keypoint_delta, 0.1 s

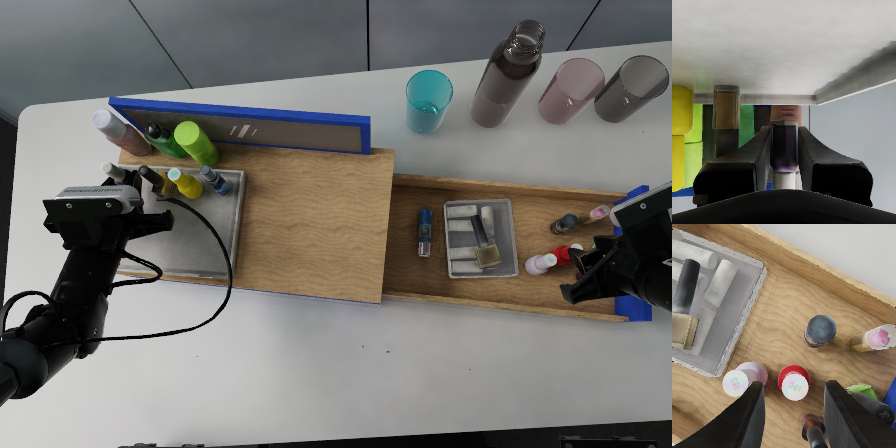R 290 665 107, -20 89 40, 91 2 41, 32. L -337 621 204, 0 43 90, -100 0 0, 19. Camera 780, -7 97 22, 100 7 0

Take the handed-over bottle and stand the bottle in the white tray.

R502512505492501490496499502 L499513501507496501496496501
